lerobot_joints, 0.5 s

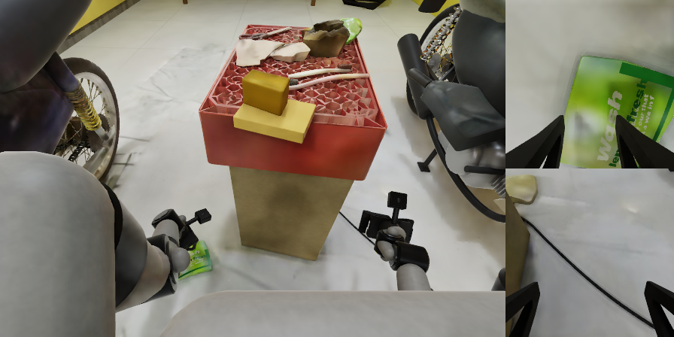R joints 27 6 16 -108 4 27 -4, 491 -332 197, 79 -20 -58, -25 -97 0, 89. L joints -11 1 19 -42 -69 9 -50, 480 280 57, 11 -14 -98, -79 -61 0, 42. Torso joints 135. Base. Camera 65 58 860, 69 0 -72, 0 -100 0
{"right_j1.pos": 26.7, "right_j2.pos": 5.9, "right_j3.pos": 16.0, "right_j4.pos": -108.1, "right_j5.pos": 3.5, "right_j6.pos": 26.7, "right_j7.pos": -3.9, "right_grip.pos": 99, "left_j1.pos": -11.2, "left_j2.pos": 1.5, "left_j3.pos": 19.1, "left_j4.pos": -42.4, "left_j5.pos": -69.1, "left_j6.pos": 8.7, "left_j7.pos": -50.1, "left_grip.pos": 47, "t1.pos": 135.2, "forward.pos": 0.0, "left.pos": 0.0, "turn_left.pos": 0.0}

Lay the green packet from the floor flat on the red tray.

{"right_j1.pos": 28.0, "right_j2.pos": 6.6, "right_j3.pos": 16.3, "right_j4.pos": -115.8, "right_j5.pos": 4.5, "right_j6.pos": 32.6, "right_j7.pos": -3.5, "right_grip.pos": 100, "left_j1.pos": -12.2, "left_j2.pos": 1.3, "left_j3.pos": 19.1, "left_j4.pos": -42.4, "left_j5.pos": -69.2, "left_j6.pos": 9.2, "left_j7.pos": -51.0, "left_grip.pos": 47, "t1.pos": 103.4, "forward.pos": 0.0, "left.pos": 0.0, "turn_left.pos": 0.0}
